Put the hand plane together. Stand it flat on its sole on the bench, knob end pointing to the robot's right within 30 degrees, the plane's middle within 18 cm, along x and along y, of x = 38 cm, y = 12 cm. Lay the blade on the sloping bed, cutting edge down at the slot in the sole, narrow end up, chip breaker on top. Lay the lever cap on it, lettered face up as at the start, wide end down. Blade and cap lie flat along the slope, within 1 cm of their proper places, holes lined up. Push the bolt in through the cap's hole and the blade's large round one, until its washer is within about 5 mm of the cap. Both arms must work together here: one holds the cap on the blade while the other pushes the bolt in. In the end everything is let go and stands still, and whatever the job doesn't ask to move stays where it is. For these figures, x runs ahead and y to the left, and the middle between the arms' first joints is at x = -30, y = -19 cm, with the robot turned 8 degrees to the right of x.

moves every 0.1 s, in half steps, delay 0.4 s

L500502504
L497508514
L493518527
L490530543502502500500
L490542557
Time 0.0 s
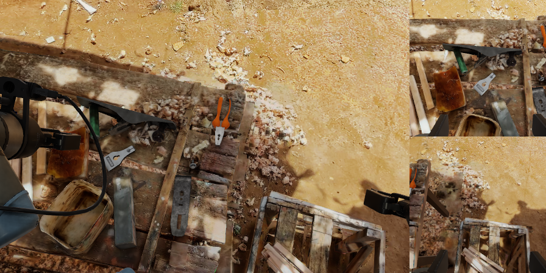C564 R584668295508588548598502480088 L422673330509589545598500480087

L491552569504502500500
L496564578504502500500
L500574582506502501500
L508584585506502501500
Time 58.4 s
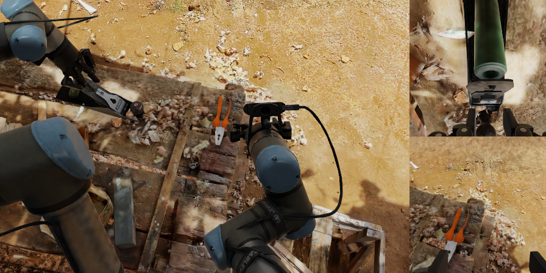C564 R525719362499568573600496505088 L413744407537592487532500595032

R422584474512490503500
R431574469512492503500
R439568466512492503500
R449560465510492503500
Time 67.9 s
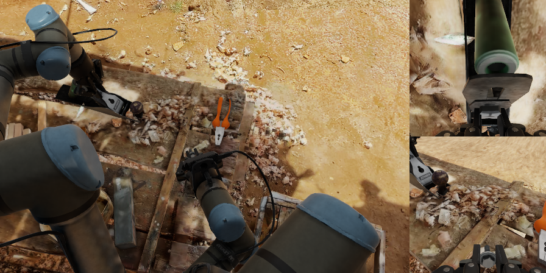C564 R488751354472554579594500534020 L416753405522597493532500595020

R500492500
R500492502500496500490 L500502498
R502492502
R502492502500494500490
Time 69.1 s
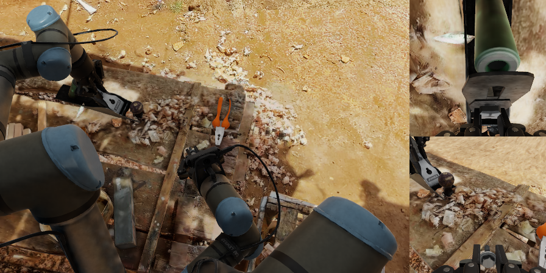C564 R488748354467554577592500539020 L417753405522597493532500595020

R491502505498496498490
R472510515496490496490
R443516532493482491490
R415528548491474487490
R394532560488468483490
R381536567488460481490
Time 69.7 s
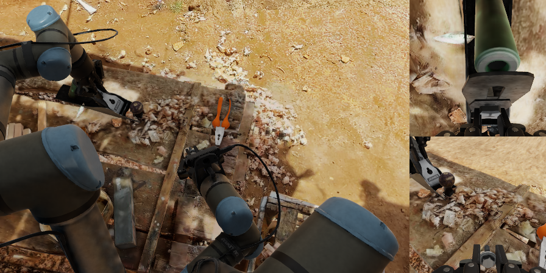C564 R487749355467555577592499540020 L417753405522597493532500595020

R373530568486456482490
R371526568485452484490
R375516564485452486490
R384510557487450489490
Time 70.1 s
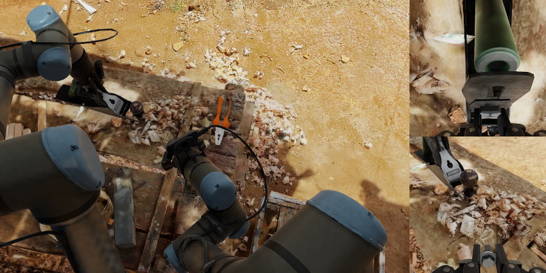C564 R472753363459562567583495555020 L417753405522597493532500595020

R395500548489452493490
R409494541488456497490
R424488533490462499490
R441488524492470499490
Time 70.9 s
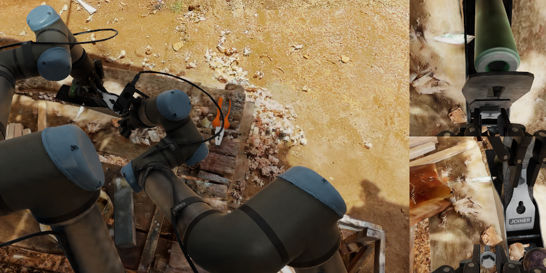C564 R433754382440575528540498592020 L417753405522597493532500595020

R500506500
R500506500
R500504500
R498504500
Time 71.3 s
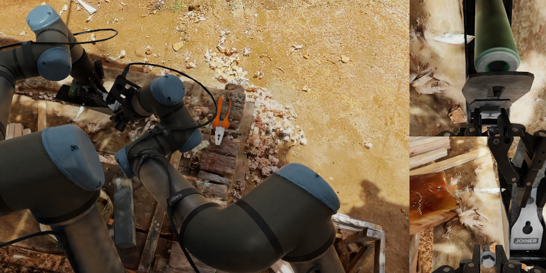C564 R428752384438576521532500595020 L417753405522597493532500595020

R498504500
R500504500
R500504500
R499506512
R496506524
R495506532
R497506530
R497508530
R497508528
R498508522
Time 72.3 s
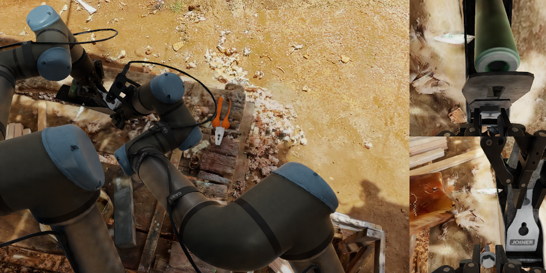C564 R428752387438576521532500595020 L417753405522597493532500595020

R498506518
R498508518
R498508520
R498508518
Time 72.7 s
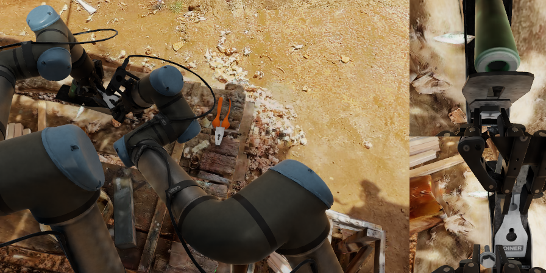C564 R427752392438576521532500595020 L417753405522597493532500595020

R498506516
R497508512
R497508512
R497508510
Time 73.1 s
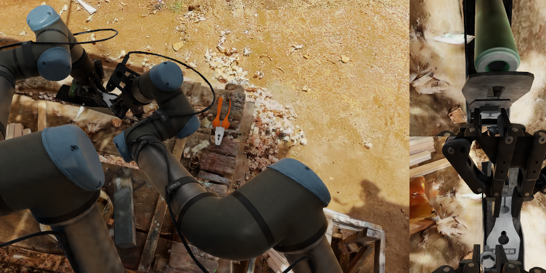C564 R427753395438576521532500595020 L417753405522597493532500595020

R499508510
R499508510
R499508510
R497508508
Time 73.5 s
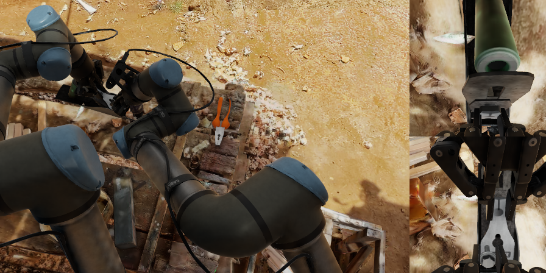C564 R427753397438576521532500595020 L417753405522597493532500595020

R497508506
R498508504
R500506504
R500508504
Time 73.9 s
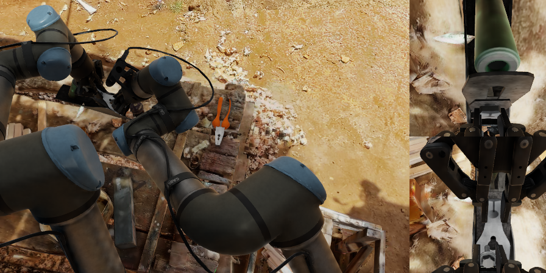C564 R426753399438576521532500595020 L417753405522597493532500595020

R499508506
R497508506
R497508506
R497508506
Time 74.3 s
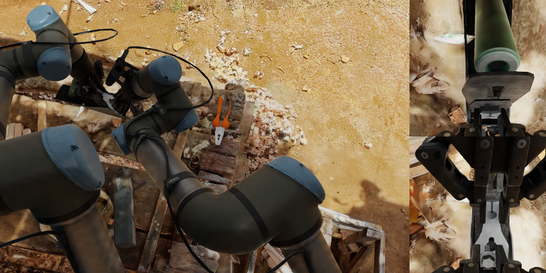C564 R426754400438576521532500595020 L417753405522597493532500595020

R499508506
R499508506
R500508504
R498508504
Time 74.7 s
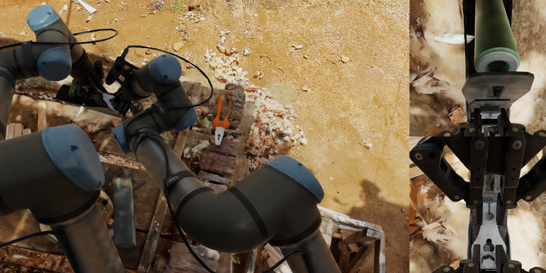C564 R426754401438576521532500595020 L417753405522597493532500595020

R500506502
R500506502
R500506500
R500506500
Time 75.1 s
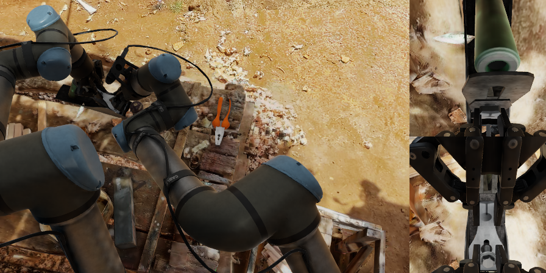C564 R426754402438576521532500595020 L417753405522597493532500595020

R500506500
R500506500
R500504500
hold
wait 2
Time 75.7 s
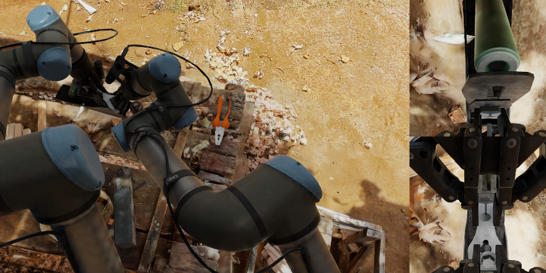C564 R425755402438576521532500595020 L417753405522597493532500595020

R496502500
R492502499
R488504501
R486506501
R488510503
R488510503
R492506503
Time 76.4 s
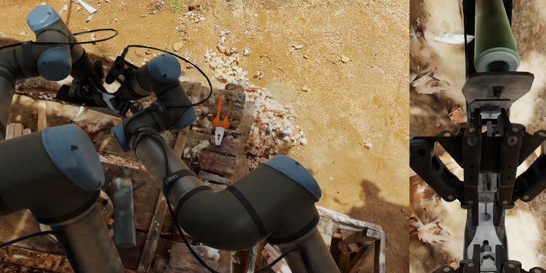C564 R425755402438576521532500595020 L417753405522597493532500595020

R492506501
R494506501
R492506501
R494504501
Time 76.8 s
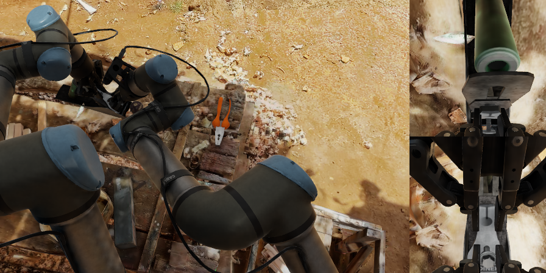C564 R423757403438576521532500595020 L417753405522597493532500595020

R494502499 L498498502500500502490
R494502499 L496496502502500504490
R494500499 L496494504
R494498499 L496494504502500504490
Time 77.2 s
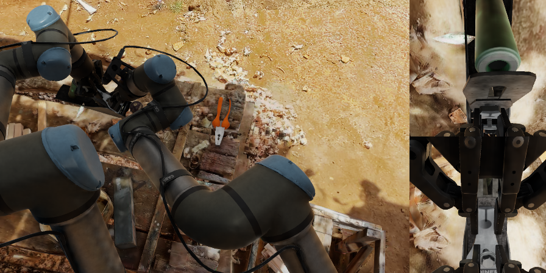C564 R422757403438576521532500595020 L416753405521597493532500595020

R492498499 L496492504502500504490
R492496499 L496492504501500506490
R494500501 L496494504
R496502502
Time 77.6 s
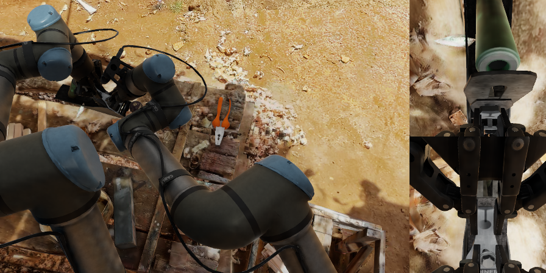C564 R421757404438576521532500595020 L416753405520598494532500595020

R496504500
R498504500 L500498500
hold
R498504500 L502500500
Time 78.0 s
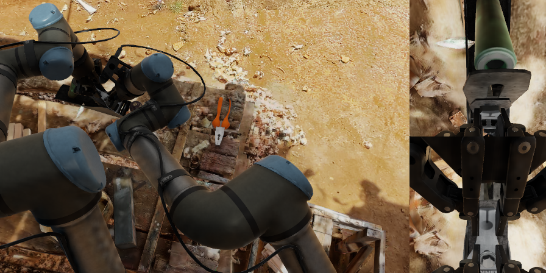C564 R420757404438576521532500595020 L415753406517598494532500595020

hold
hold
R498504500
R496504500
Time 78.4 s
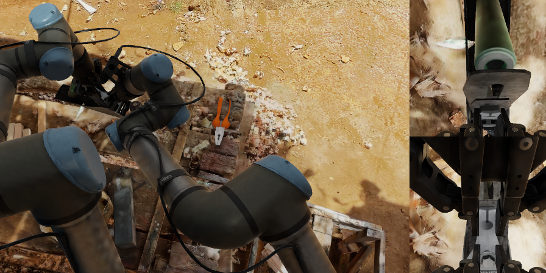C564 R420757404438576521532500595020 L415752406517598494532500595020

R498504500
R498504498
R498504498
R498504498
R498504498
R498504498
R498504498
R498504498
R500502498 L498500502
R502500496 L496502502
R500500498 L494500503
R498498498 L494498503
R496494500 L494496503
R496496500 L494498501
R496498502 L494498501
R496500502 L496500502
R496502500
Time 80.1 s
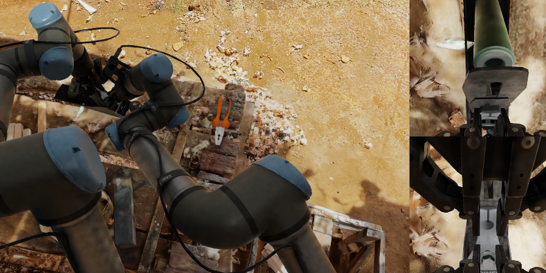C564 R420757404438576521532500595020 L415752406517598494532500595020

R498502498
R500502500 L500502500
R502504500 L500504500
R502504500
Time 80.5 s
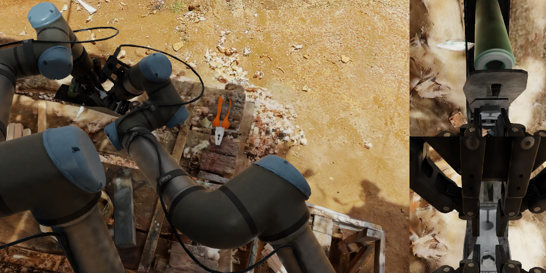C564 R419757404438576521532500595020 L415752406517598494532500595020

R502504498 L502504500
R502504498 L502504500
R502506498 L502506498
R502504498 L502504498
R502506500 L502504498
R502506500
R500506500
R500506500
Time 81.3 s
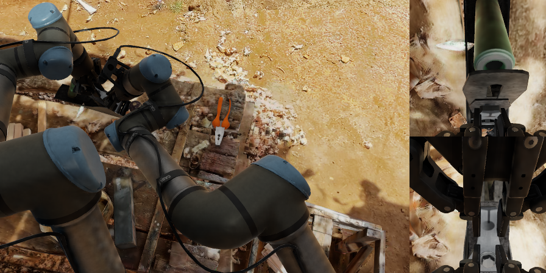C564 R419757404438576521532500595020 L415752406517598494532500595020

R500506500
R500506500
R500506498
R500506498
R502506498
R502506498
R502506498
R502506498
R502502498
R504500496 L500500498
R506498497 L498498498
R506498497
R502498498 L496498502
R502496498 L496496502
R500496500 L494496501
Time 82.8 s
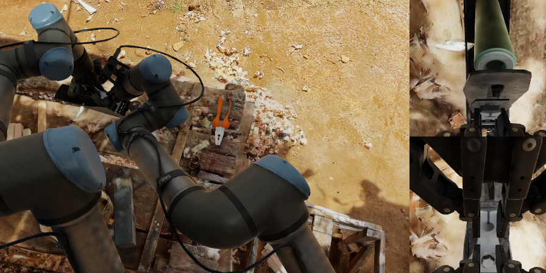C564 R419757404438576521532500595020 L415753406517598494532500595020

R500494500 L494496501
R498498500 L496496502
R498500500 L496498502
hold
L498500502
R500502500
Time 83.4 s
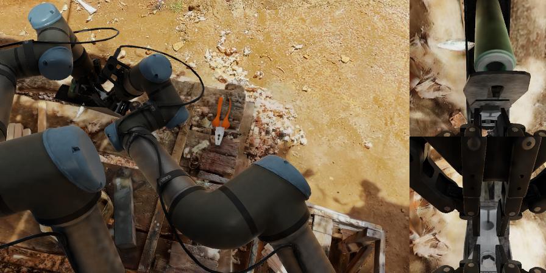C564 R419757404438576521532500595020 L415752406517598494532500595020

L500500502
L500502500
R502504500
R502504500 L500502500
R502504500 L500502500
R502506498
R502506498
R502506498
R500506500
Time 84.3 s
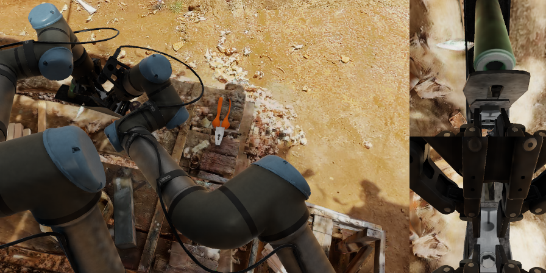C564 R419757404438576521532500595020 L415753406517598494532500595020

R500508500
R500508500
R500508498
R500508498
R500506498
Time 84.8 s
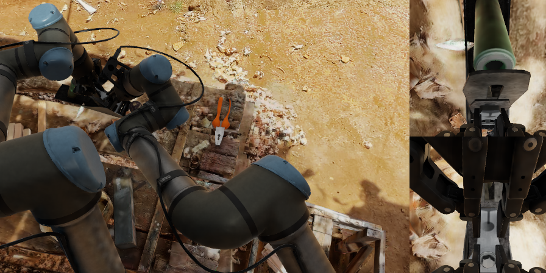C564 R419757404438576521532500595020 L415753406517598494532500595020

R500506498
R500508498
R500508498
R500506498
R502504498
R504502498 L500500500
R506500499 L500498502
R506498499
R504498498 L498496504
R504496500 L498496502
R502496500 L496496504
R502496502 L496496502
R500498502 L496496502
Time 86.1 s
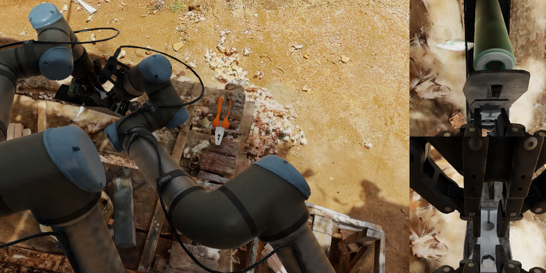C564 R419757404438576521532500595020 L415753406517598494532500595020

L498498502
hold
R500502502
R502502500 L500500502
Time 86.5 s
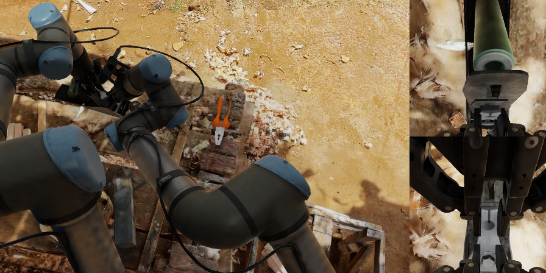C564 R419757404438576521532500595020 L415752406517598494532500595020

hold
R502504498 L502500500
R502504500
R504504498 L502502500
R504504498
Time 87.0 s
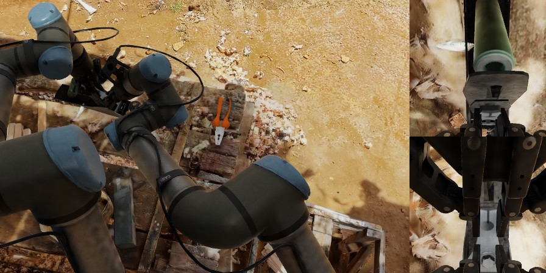C564 R419757404438576521532500595020 L415752406517598494532500595020

R504506498 L504502500
R502506498
R502506500
R502506500
R500508500
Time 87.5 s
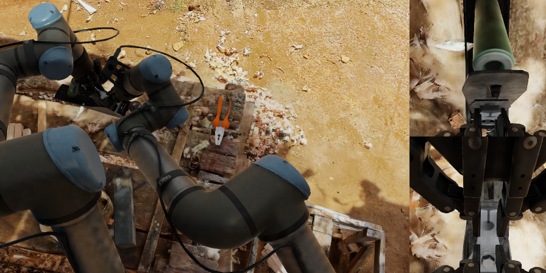C564 R419757404438576521532500595020 L415753406517598494532500595020

R500508498
R502508498
R502508498
R502508498
R502508498
